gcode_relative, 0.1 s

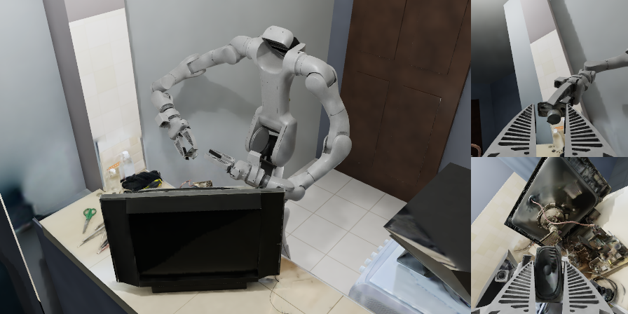R 446 -92 274, 32 89 -31, 44 -43 -79, 54. L 412 -8 285, 34 -89 29, -87 -42 -26, 55. Camera 1511 1123 1347, -61 -55 -56, -67 74 0

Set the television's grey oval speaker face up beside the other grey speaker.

T1 G91 G1 X0.0 Y-0.6 Z-5.4 A-0.9 B0.0 C0.1 S43.7
T2 G91 G1 X0.2 Y0.5 Z-0.4 A-0.1 B0.1 C0.1 S56.2
